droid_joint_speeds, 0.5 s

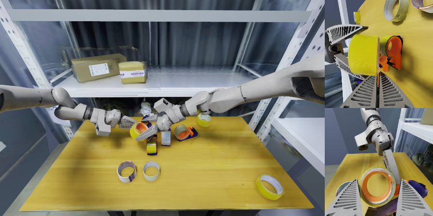R joints 49 -30 -134 -88 83 10 26, 532 140 174, 7 84 -54, 100 -8 0, 112. L joints -41 52 127 -58 50 -50 44, 587 164 150, 24 -82 -51, 2 53 -85, 4. Base. Camera 51 28 649, 82 0 -58, 1 -100 0

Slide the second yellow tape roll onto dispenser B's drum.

[0.09, -0.08, -0.01, -0.09, 0.00, -0.02, 0.02, 0.05, 0.00, 0.00, 0.00, 0.00, 0.00, 0.00, 0.00, 1.00, 0.000, 0.000, 0.000]
